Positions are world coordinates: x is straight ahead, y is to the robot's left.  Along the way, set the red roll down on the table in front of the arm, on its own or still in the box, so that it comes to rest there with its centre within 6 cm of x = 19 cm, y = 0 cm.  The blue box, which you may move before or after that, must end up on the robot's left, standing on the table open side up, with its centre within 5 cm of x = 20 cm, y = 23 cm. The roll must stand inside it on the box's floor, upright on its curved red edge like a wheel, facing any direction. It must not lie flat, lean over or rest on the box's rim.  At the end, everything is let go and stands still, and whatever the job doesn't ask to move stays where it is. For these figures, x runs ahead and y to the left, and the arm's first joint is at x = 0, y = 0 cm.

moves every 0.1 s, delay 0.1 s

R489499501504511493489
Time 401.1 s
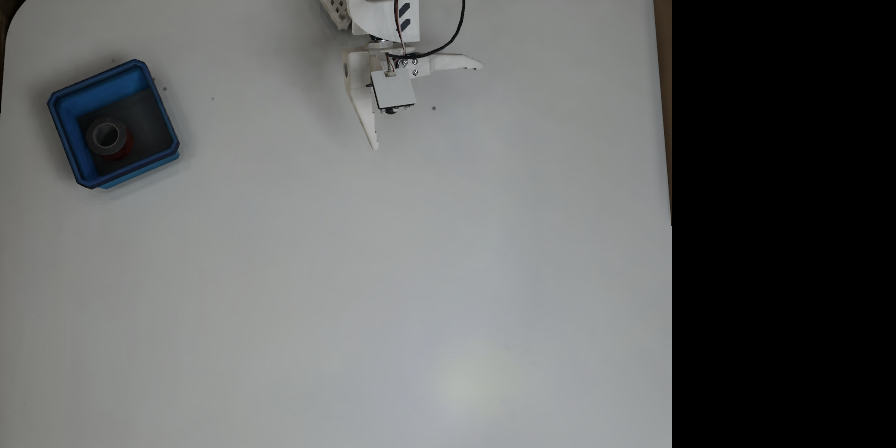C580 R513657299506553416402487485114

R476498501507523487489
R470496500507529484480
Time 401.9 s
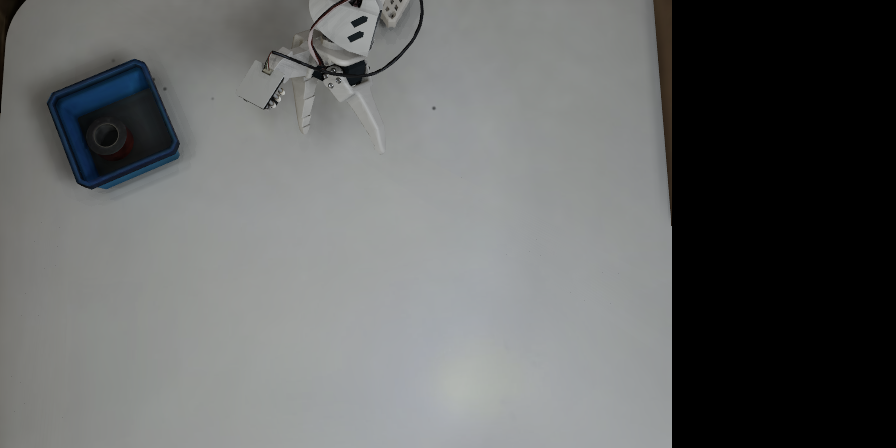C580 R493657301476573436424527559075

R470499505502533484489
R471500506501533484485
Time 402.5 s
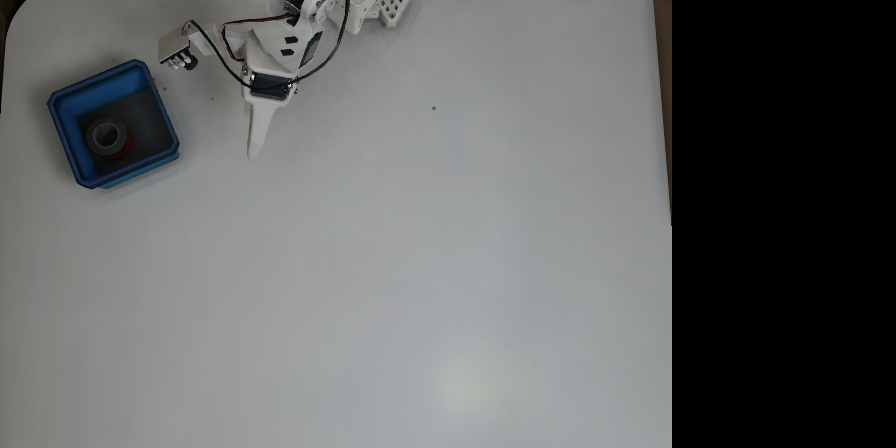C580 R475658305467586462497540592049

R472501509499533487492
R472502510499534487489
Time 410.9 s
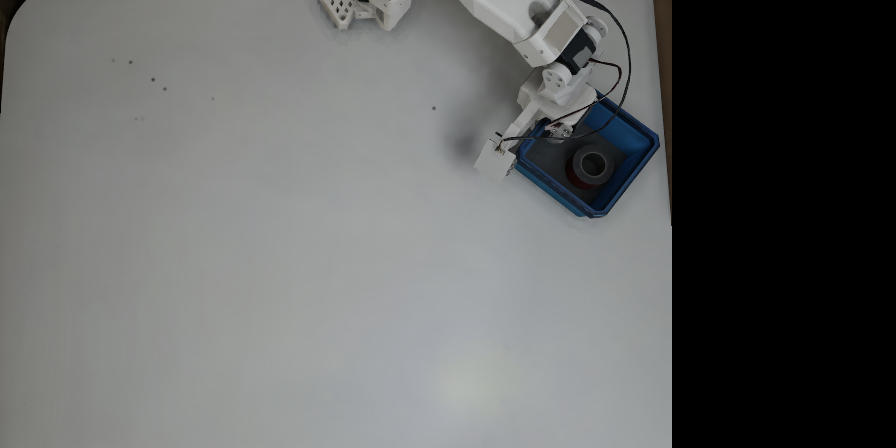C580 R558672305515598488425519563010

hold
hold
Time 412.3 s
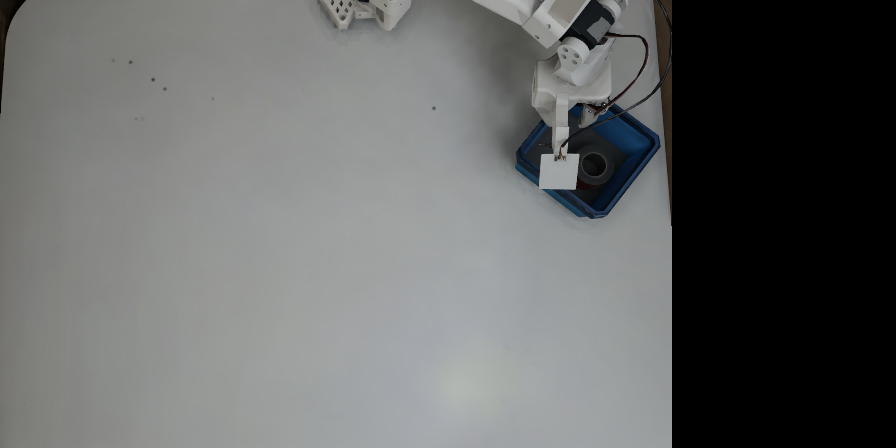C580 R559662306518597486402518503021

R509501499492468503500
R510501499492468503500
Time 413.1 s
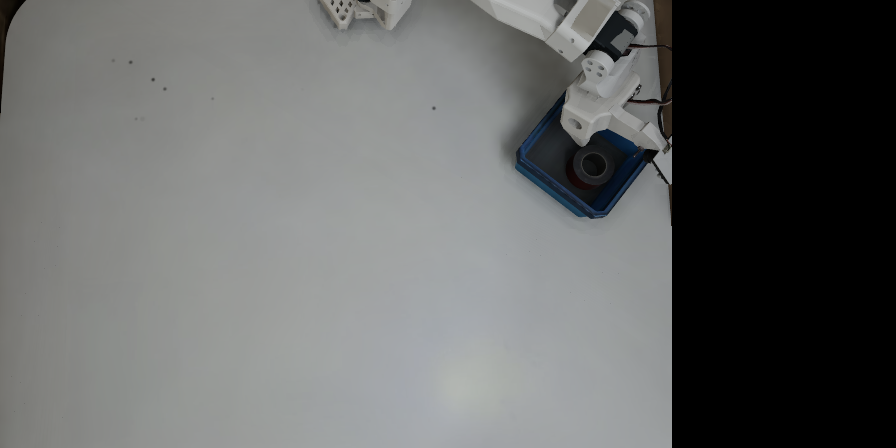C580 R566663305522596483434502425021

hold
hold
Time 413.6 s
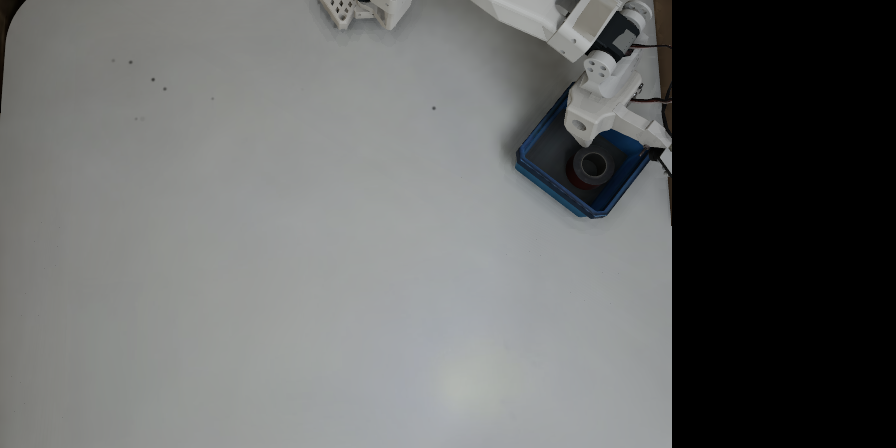C580 R567663305523596483436501423021

R510516496501499502500
R511516495
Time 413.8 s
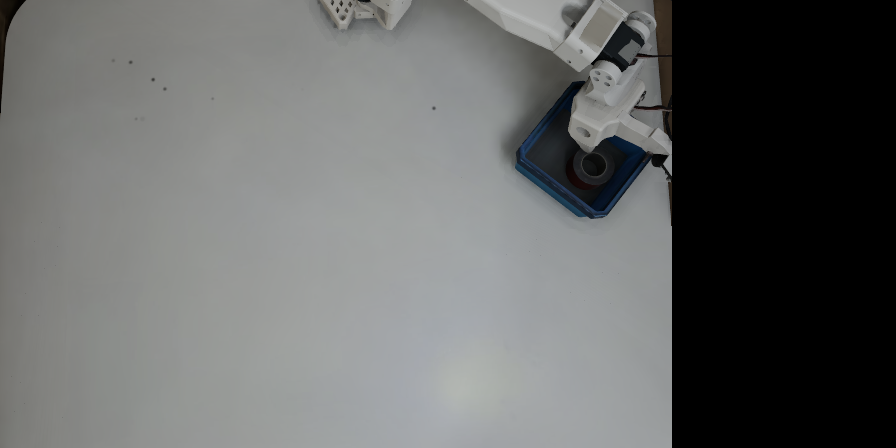C580 R568667304522596483437501422021

R509516497501499501500
R507515498501499502500
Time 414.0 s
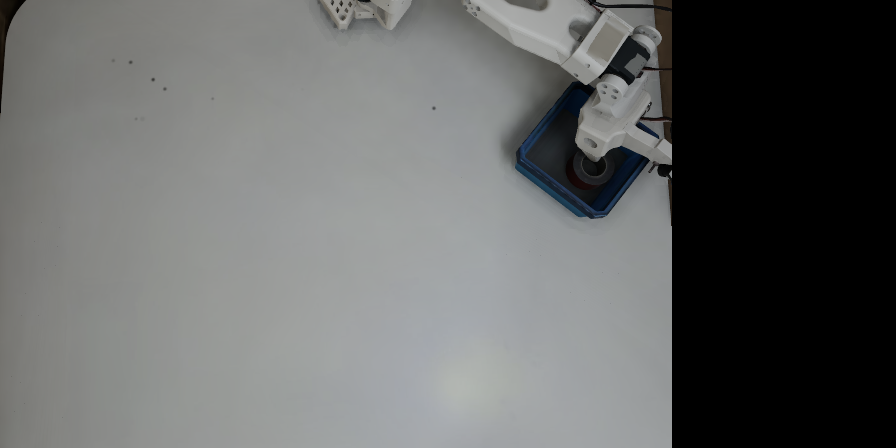C580 R571670303522596483437501422021

R504511498
R502509500
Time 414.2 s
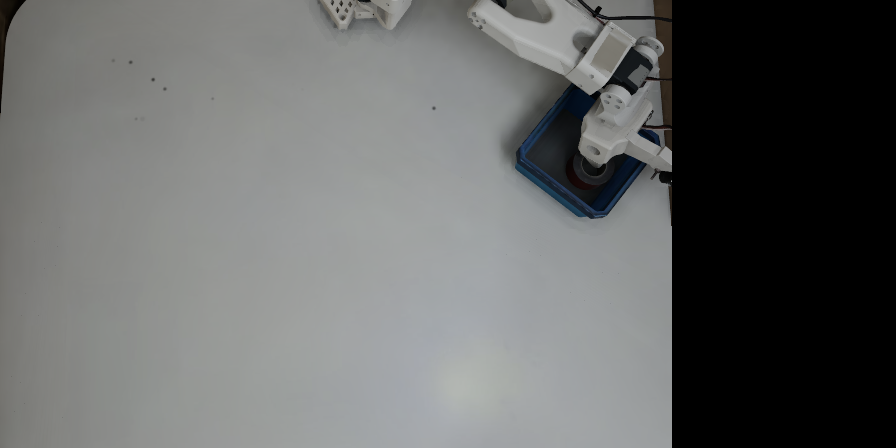C580 R572673302521596484438501422021

R501509500501500501500
R501510500
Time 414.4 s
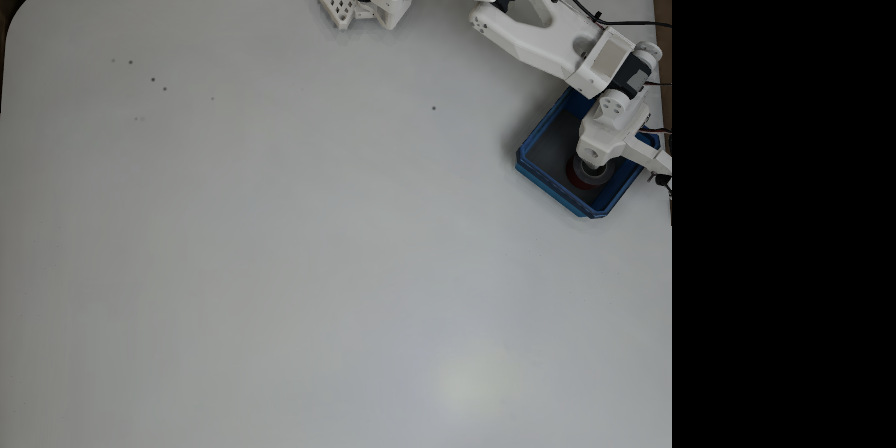C580 R572675302520597485438501422021

R501505500500500500479
R499503501501500501479
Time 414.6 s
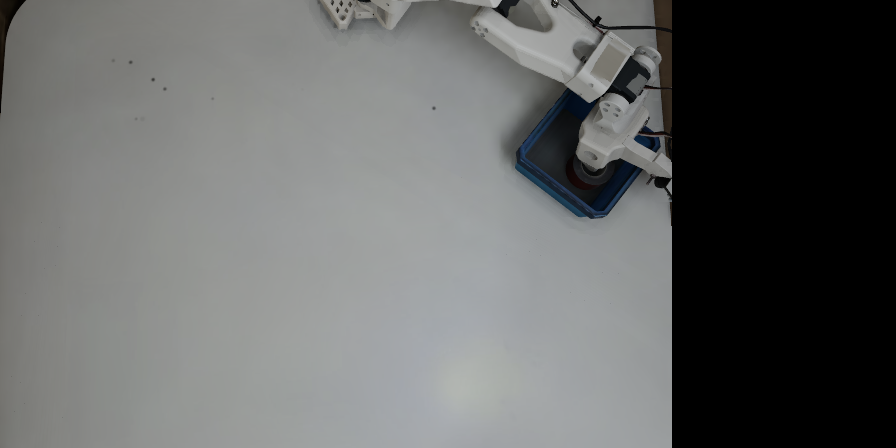C580 R573676302520597485438501422016

R499502500501500501489
R499502500501500501492
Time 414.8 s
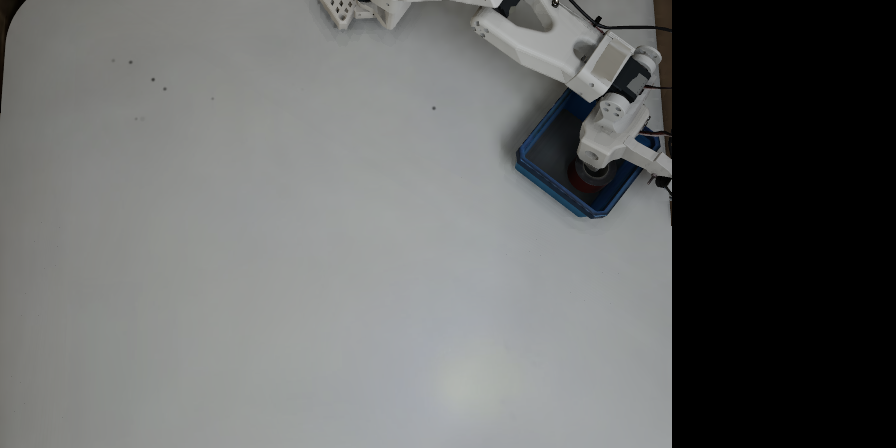C580 R573676302521597485438501422009

R499502501501500501492
R498501501501501501492
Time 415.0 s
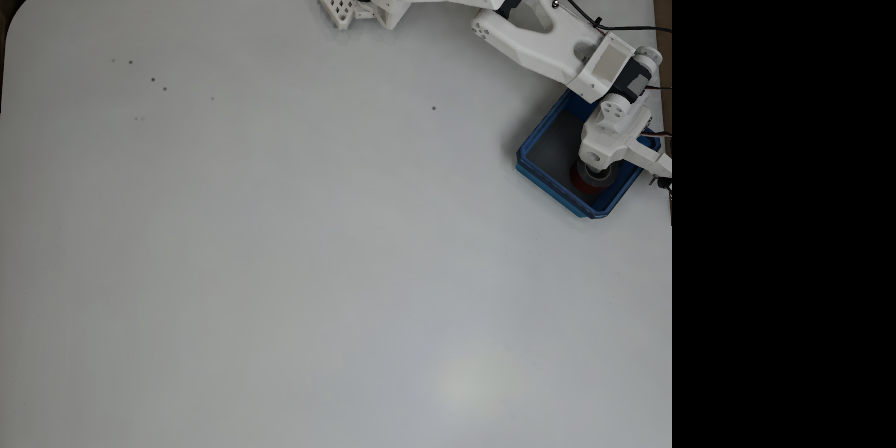C580 R573676302521596484438501422009

R498493500500501499492
R499485500498500498492
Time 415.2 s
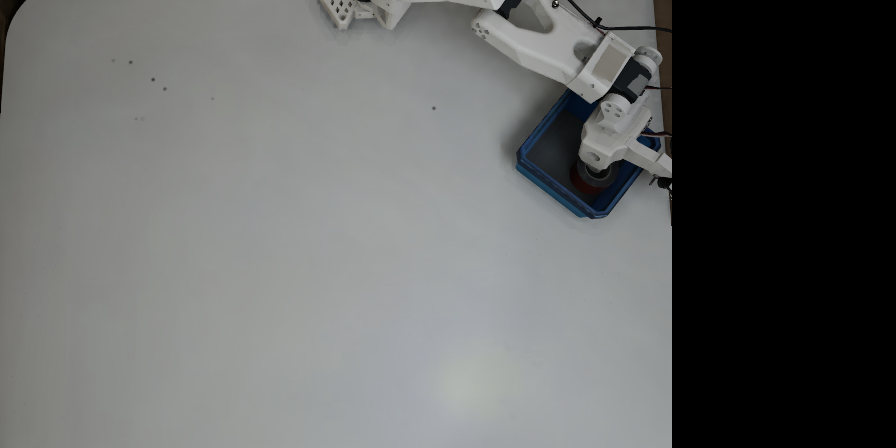C580 R573676302521597485438501422009

R500475500497500496492
R502467499496500494492
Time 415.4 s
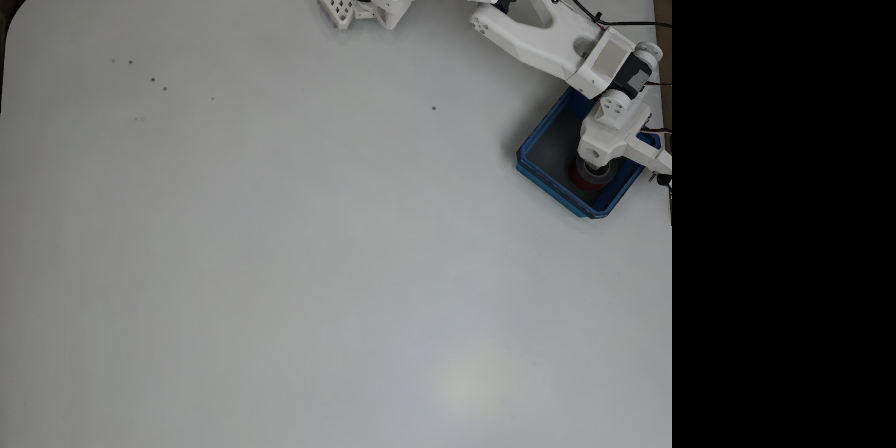C580 R573673302522596484438501422009

R501468499496500494492
R501471500497500495492
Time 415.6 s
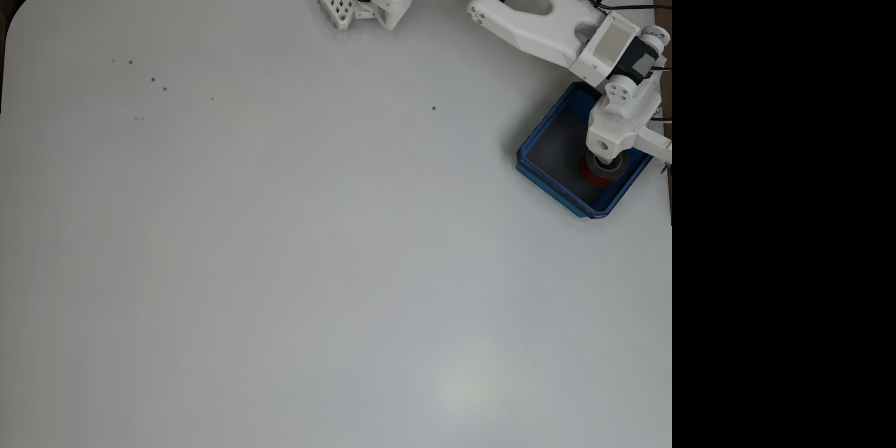C580 R573667302526595481438501422009

R501477500498500496492
R501483499498500496492
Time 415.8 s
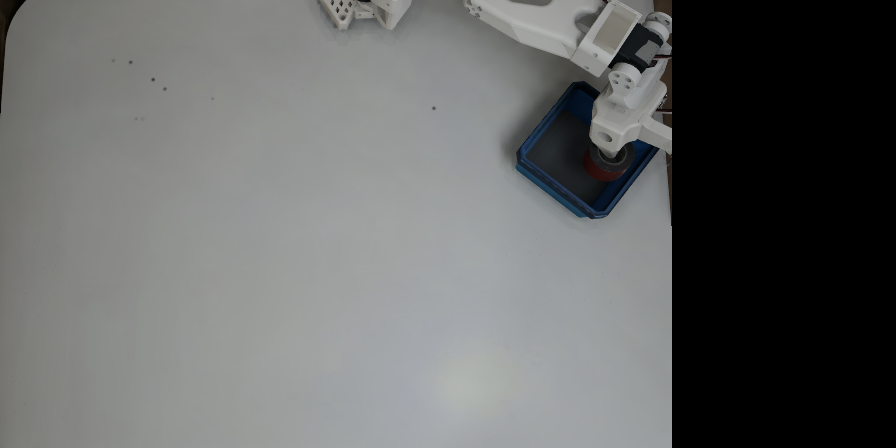C580 R573663302526595481438501422009

R501489499498500497492
R501493499
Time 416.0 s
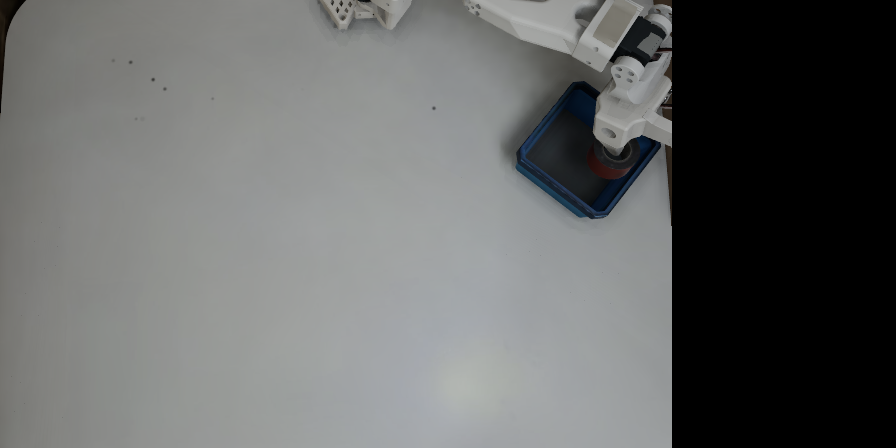C580 R573661302528594480438501422009

R501495499
R501495499
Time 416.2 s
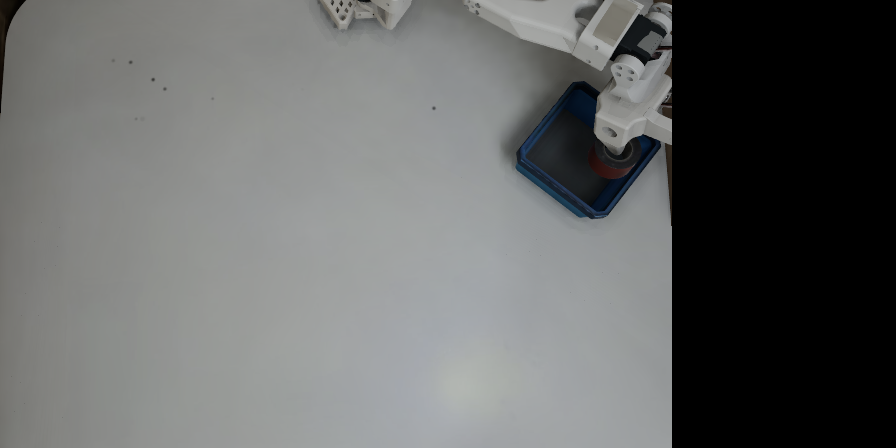C580 R573660302528594480438502422009

R501496499
R500497500
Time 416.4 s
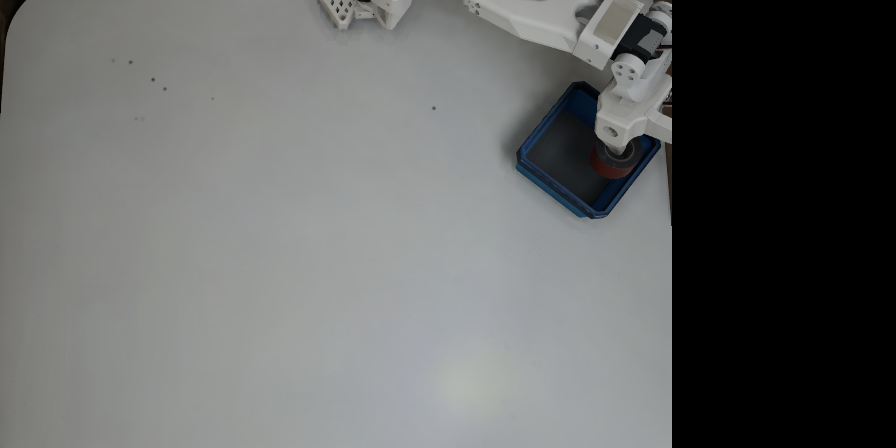C580 R573660302529593479438502422009

R500498500
R500498500
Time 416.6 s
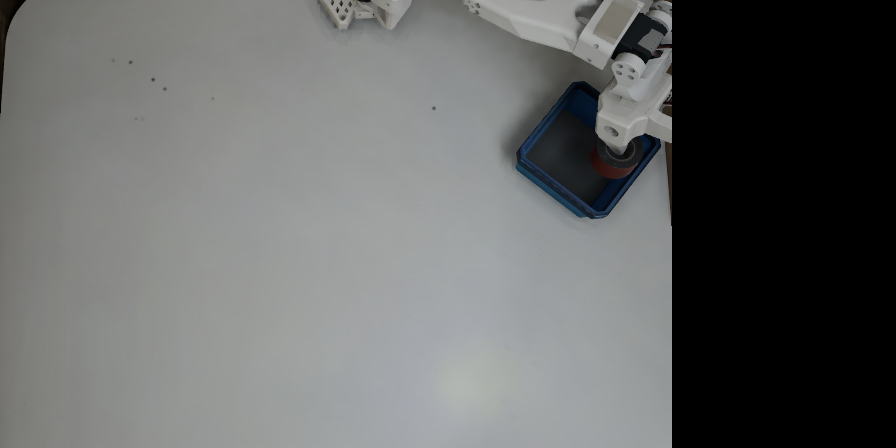C580 R573659302529593479438502422009

hold
hold
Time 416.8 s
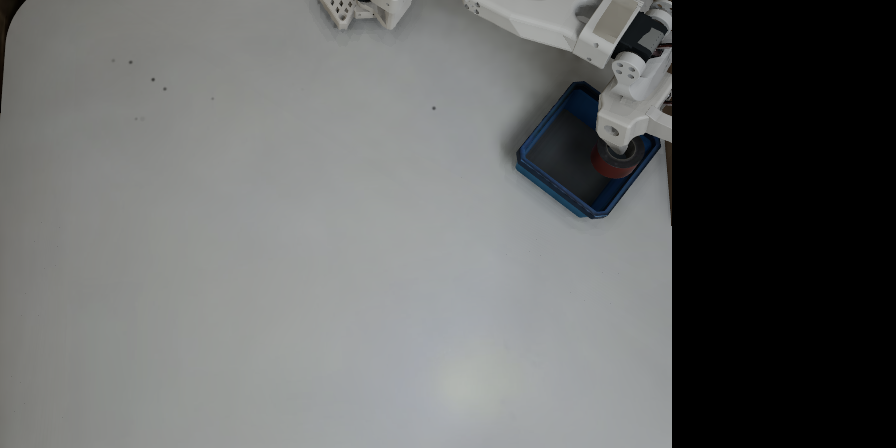C580 R573659302529593479438502422009

hold
hold
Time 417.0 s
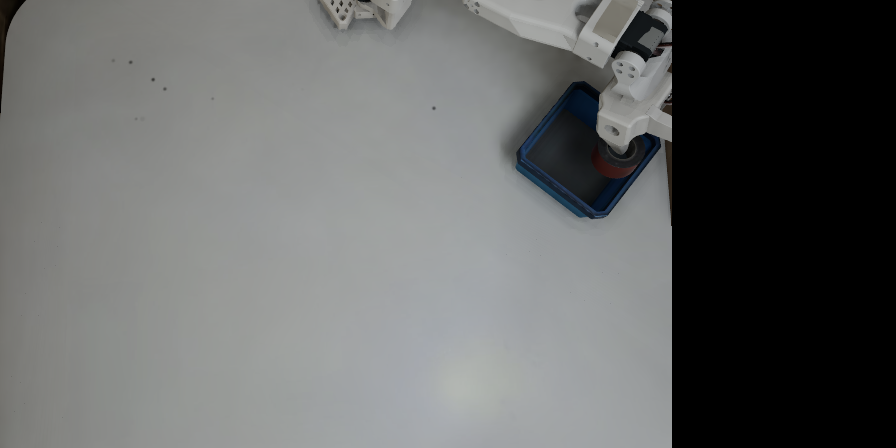C580 R573659302530593478438502422009

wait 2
R489500497501503501492
R478500495501507501492
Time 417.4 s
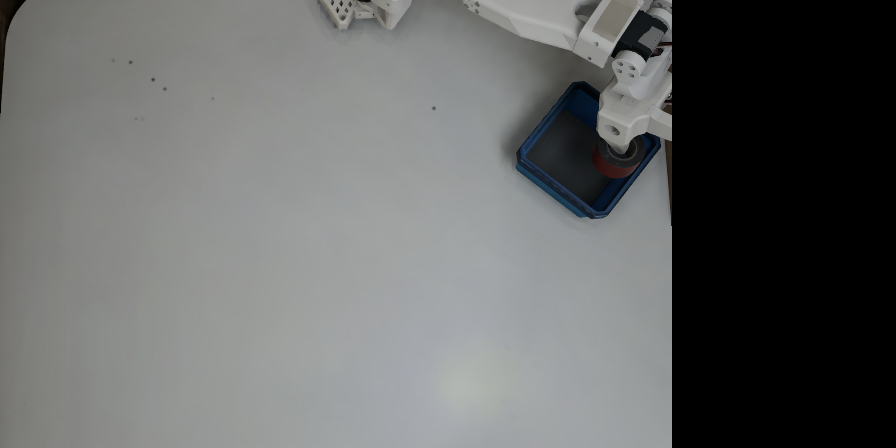C580 R573659302529593479438502422009

R463501492502512501492
R450502488502517503492
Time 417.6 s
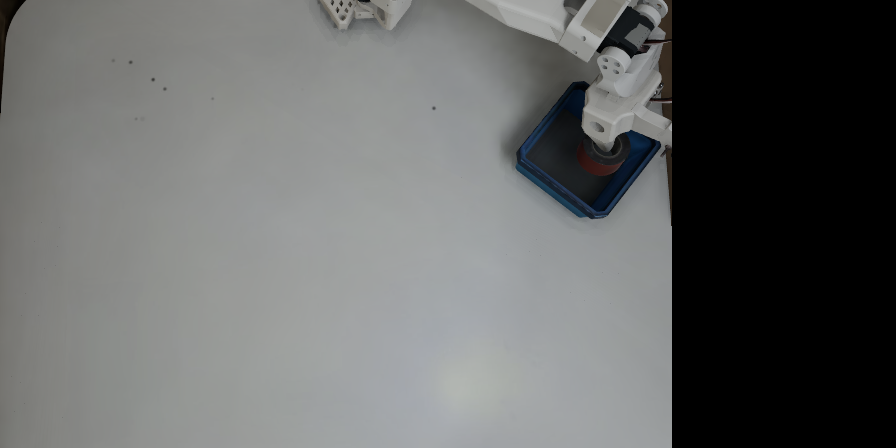C580 R567658302527594478434501425009

R445504487503520503492
R445506487503522502492
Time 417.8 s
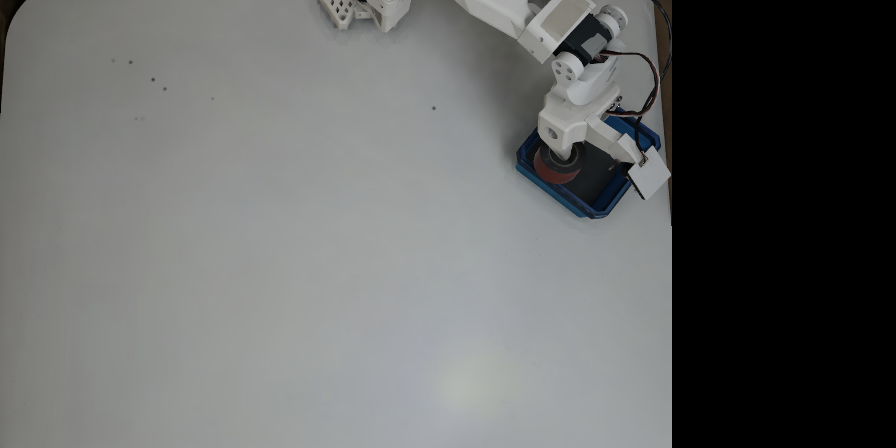C580 R556658299522595477425501434009

R445509488503524502492
R445511488503525502492
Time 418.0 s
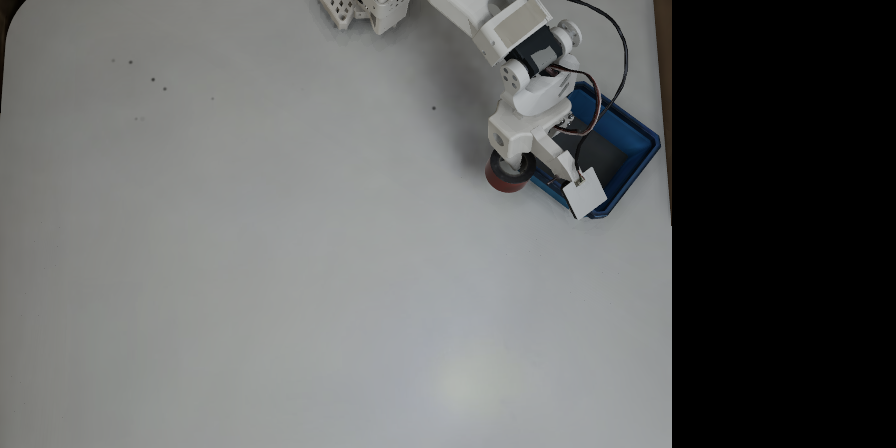C580 R545660296517595475415501447009

R445514488504527502492
R446516488503528501492
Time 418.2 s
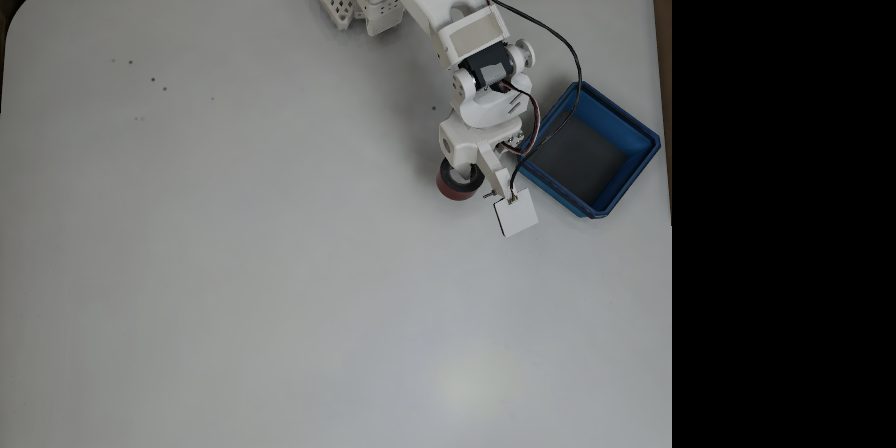C580 R533662293511596475407501464009

R457520491503522501492
R468523494502517501492
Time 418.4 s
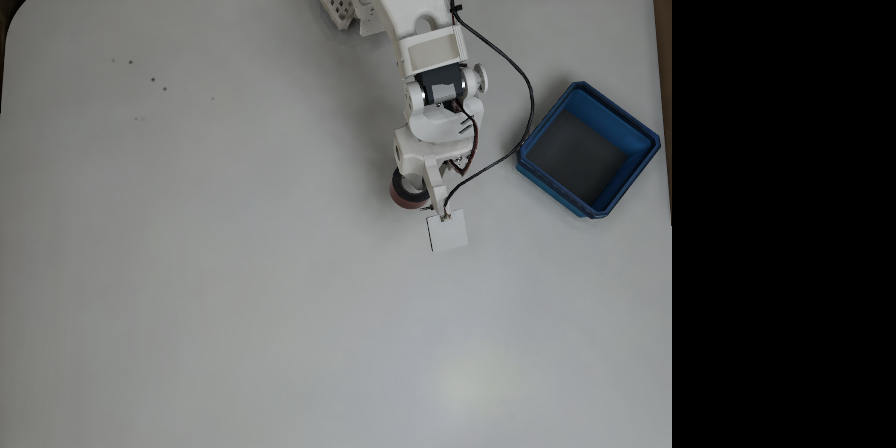C580 R523665291506596474402501481009

R484525498502509500492
R495524501502503500492
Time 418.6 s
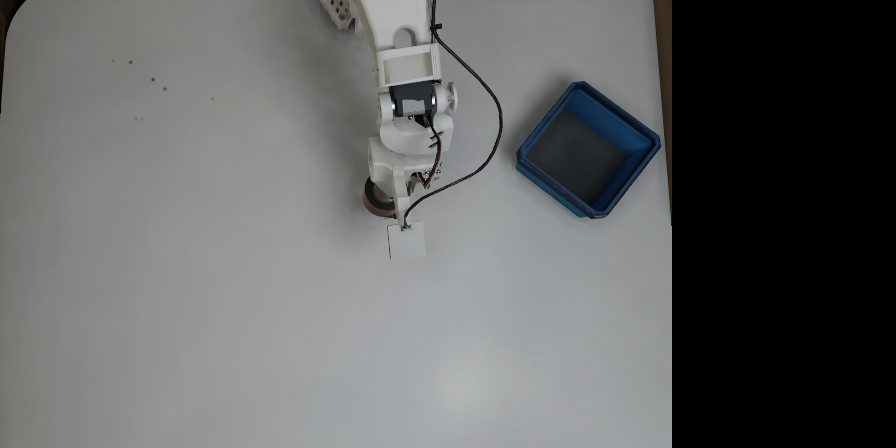C580 R517669289503596474400500491009

R499519502
R500514502
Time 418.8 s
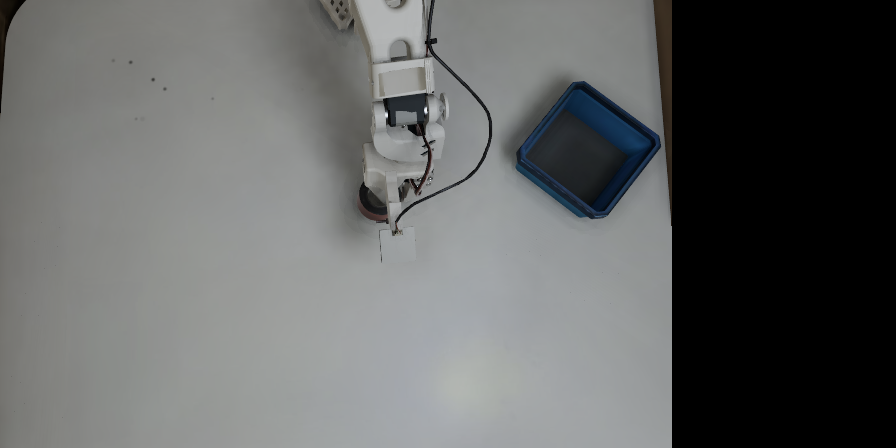C580 R517674289502597474400500492009

R500508501501501500514
R499504502501501500513
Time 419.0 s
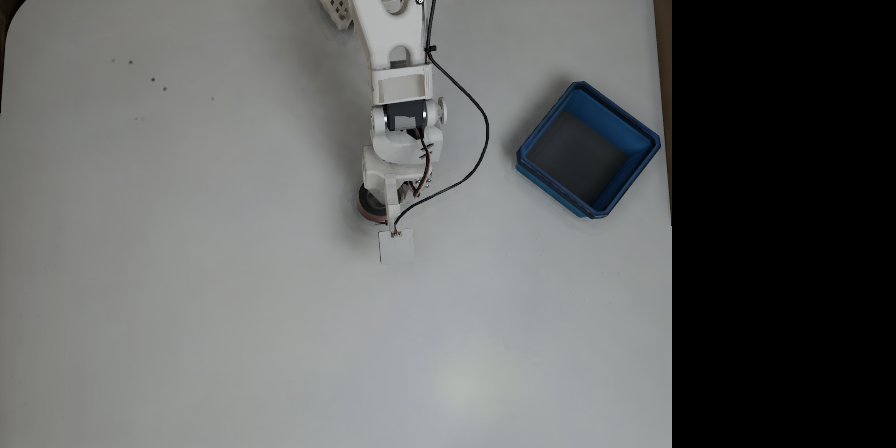C580 R517676289502597474400500492010

R499502501501501500510
R500502501
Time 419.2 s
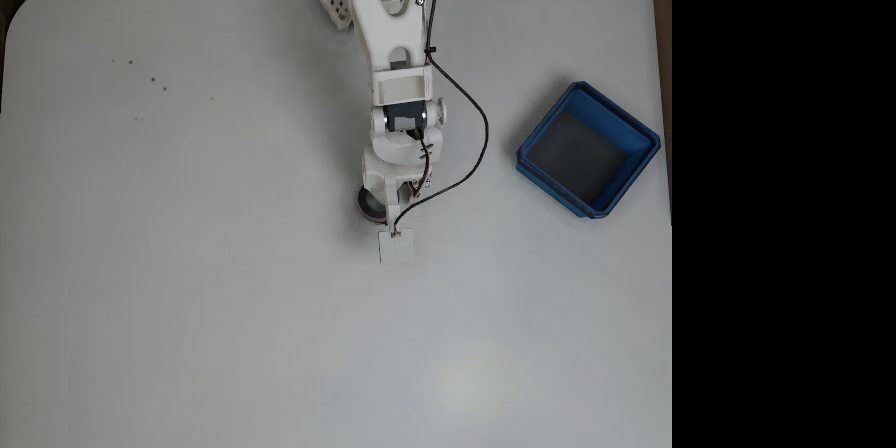C580 R517676289502597475400500492020

R500502501
R500502501
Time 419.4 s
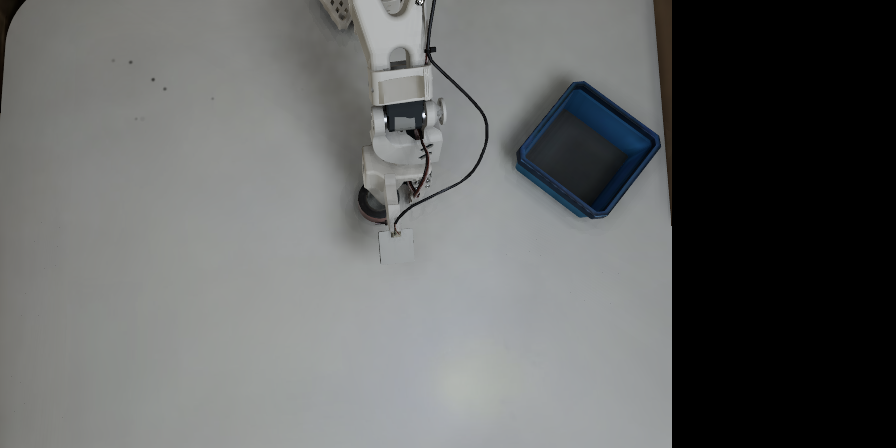C580 R517676289502597475400500492020

R500502501
R500502501
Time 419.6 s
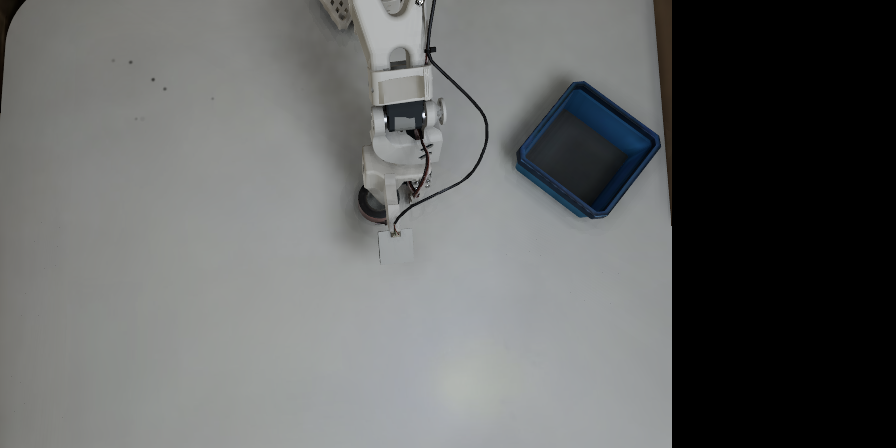C580 R517676290502597475400500492020

hold
hold
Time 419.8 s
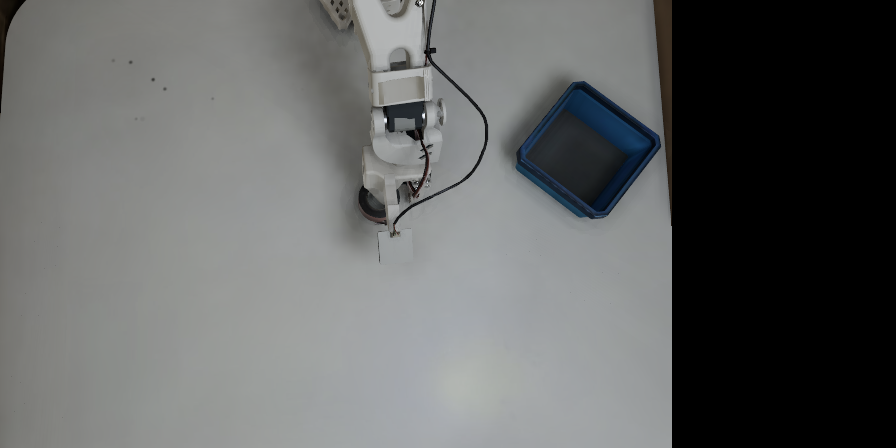C580 R517676290502597475400500492020

hold
R497495501500501500500
R495489502500502500500
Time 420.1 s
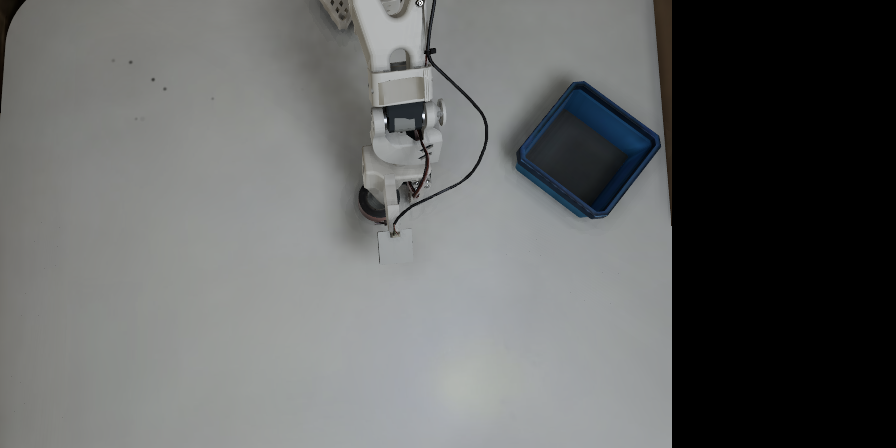C580 R517676290502597475400500493020

R494482502496502500505
R496477502493501499505
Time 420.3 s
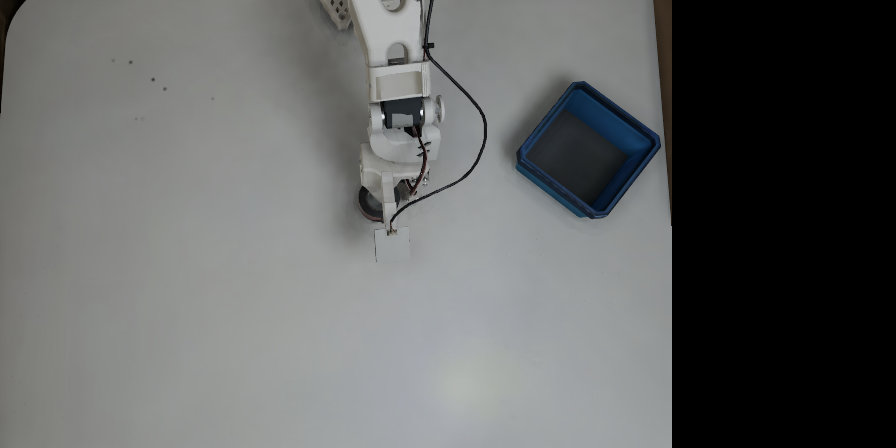C580 R516674290502596473400501494021

R493486501482502499513
R490495499472503499511
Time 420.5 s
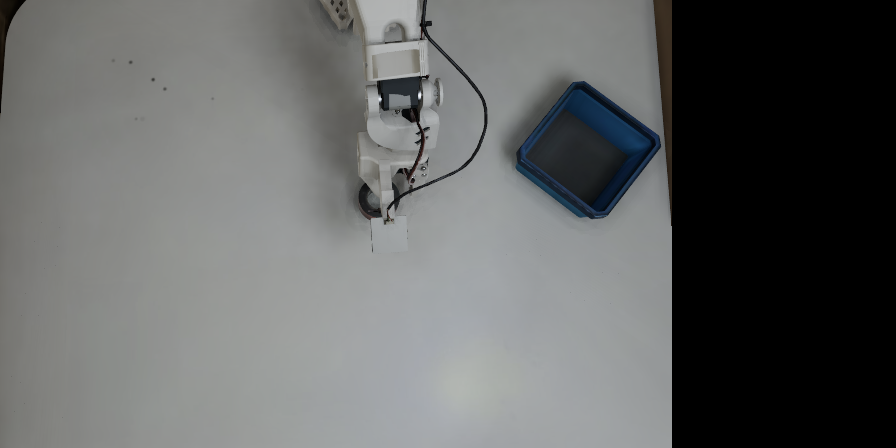C580 R515669290503594465400501496026

R489500501471504499517
R489500500471504500512
